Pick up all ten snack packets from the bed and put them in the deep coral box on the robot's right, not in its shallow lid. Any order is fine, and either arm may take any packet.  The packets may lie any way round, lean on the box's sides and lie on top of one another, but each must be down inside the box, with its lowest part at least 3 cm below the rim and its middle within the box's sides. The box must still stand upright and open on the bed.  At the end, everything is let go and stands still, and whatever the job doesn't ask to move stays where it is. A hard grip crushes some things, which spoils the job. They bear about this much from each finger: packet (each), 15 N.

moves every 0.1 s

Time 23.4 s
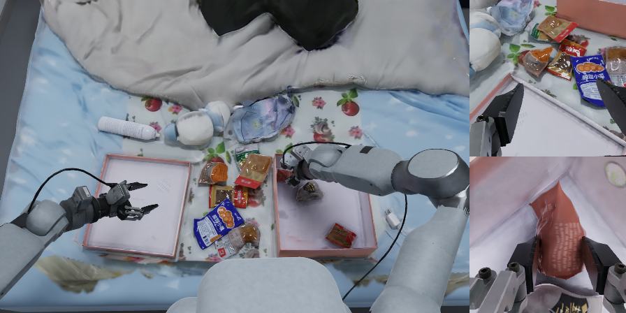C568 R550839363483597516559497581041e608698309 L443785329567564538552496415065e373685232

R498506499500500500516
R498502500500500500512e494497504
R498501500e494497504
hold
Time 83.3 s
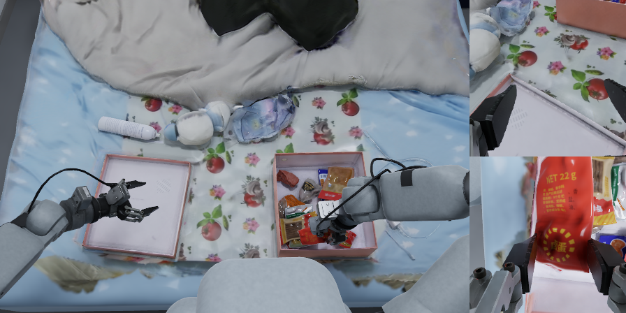C568 R572800311498600498482501598044e619649292 L443785329567563538551497414077e373685233

R556500547502493491500
R554507545503492492500
R552515543503492492500
R543536529501495494500
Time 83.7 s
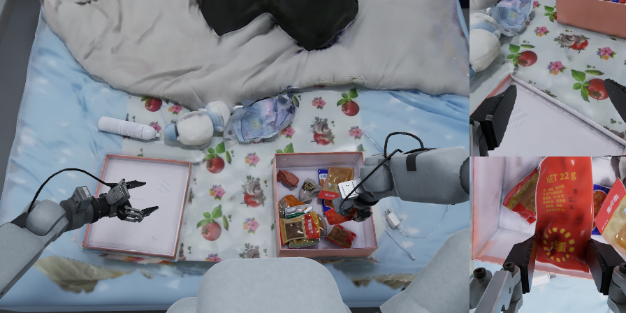C568 R592805328508600502471500596044e616650296 L443785329567563538551497414077e373685233

R530552519500497496500e501545521
R517557506e504551518
R508553502
R504542501
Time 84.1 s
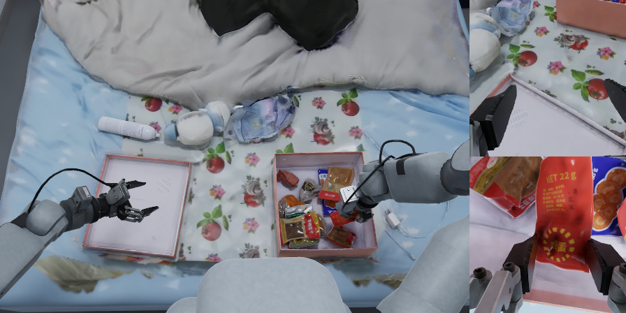C568 R599825330511599502470502595044e615666303 L443785329567563538551497414077e373685233

R503532500
R501522502
R501518501
R500511501500500500516e503511500
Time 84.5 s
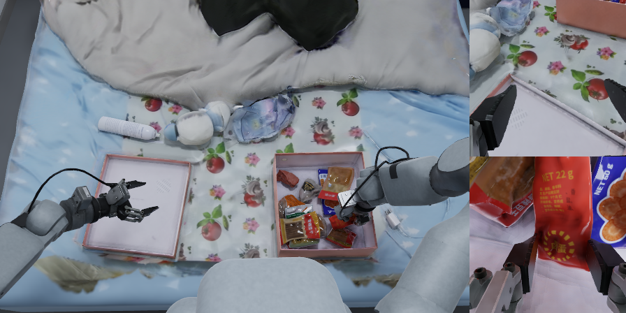C568 R599833331511599502469501595043e614674305 L443785329567563538551497414077e373685233

R500505500500500500516e504506498
R499501500500500500513
hold
hold
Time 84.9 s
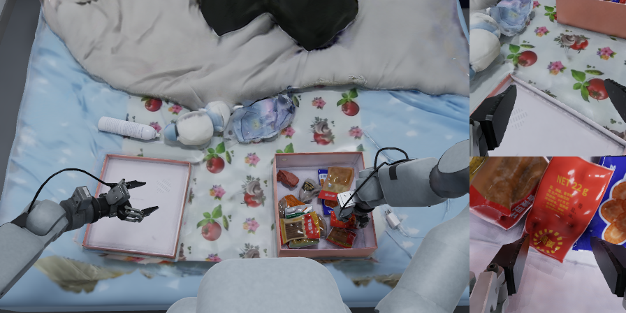C568 R599834331511599502469502595059e615675305 L443785329567563538551497414077e373685233

hold
hold
R498483500
R496466500
R494446503501501501500
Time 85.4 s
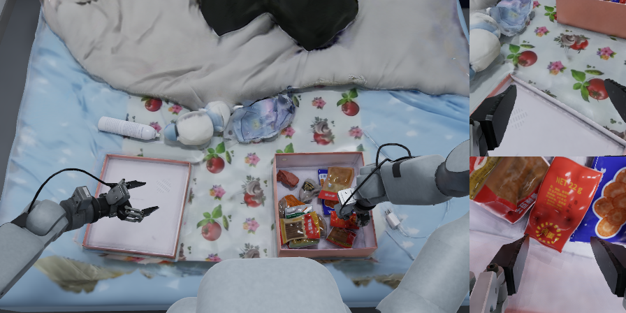C568 R598826331511599501469502595059e617669302 L443785329567563538551497414077e373685233

R494437501e521456470
R504438501499509507500e536464454
R511443502498518513500
R524455505499523515500
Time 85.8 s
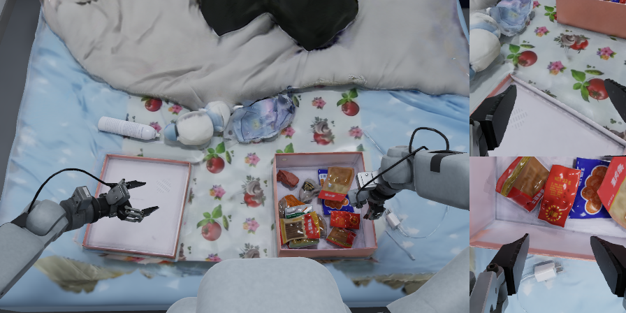C568 R601803329499600497485503599059e630657285 L443785329567563538551497414077e373685233

R528464506500524516500
R531474504501525517500e540515438
R531480506503525517500e537524437
R526489505503522514500
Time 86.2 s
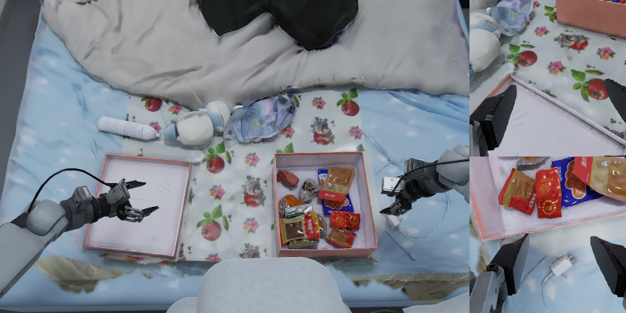C568 R612795329476597502518502598059e644661262 L443785329567563538551497414077e373685233

R522495504503518512500
R511498503503510507500
R505499502501504502500
R499497503
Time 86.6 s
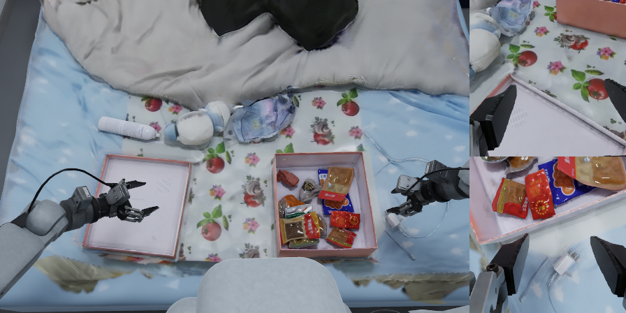C568 R616794330469595508530502595059e648667253 L443785329567563538551497414077e373685233

R499498502
hold
hold
hold
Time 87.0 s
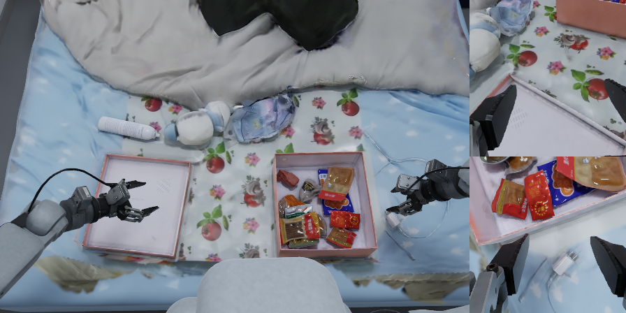C568 R616794330469595508530502595059e648666254 L443785329567563538551497414077e373685233

hold
hold
hold
hold
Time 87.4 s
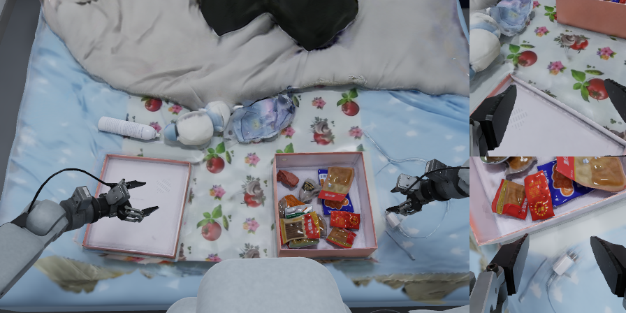C568 R616794330469595508530502595059e648666254 L443785329567563538551497414077e373685233

hold
hold
hold
hold
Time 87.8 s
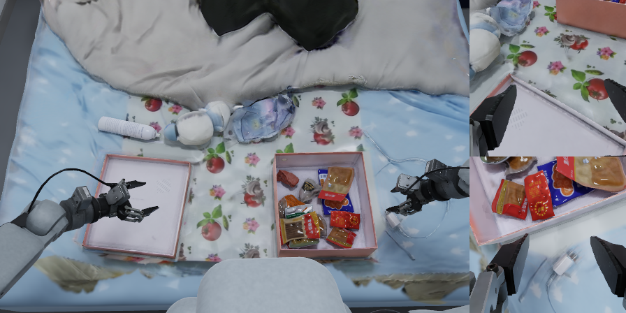C568 R616794330469595508530502595059e648666254 L443785329567563538551497414077e373685233

done
